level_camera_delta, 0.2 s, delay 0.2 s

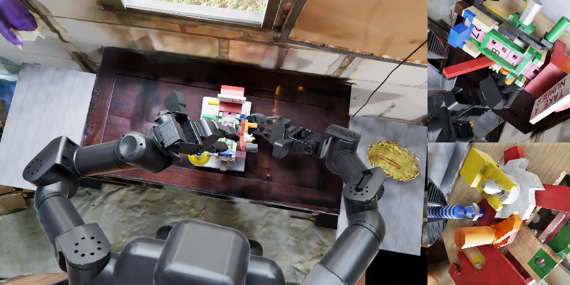R 122 1299 330, -82 40 42, 9 -62 78, 13. L 45 1082 215, 63 77 3, 67 -57 47, 37. Camera 1376, 0 98 19, 100 0 0

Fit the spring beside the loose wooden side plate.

R500499497500500500487 L500500500500500500501
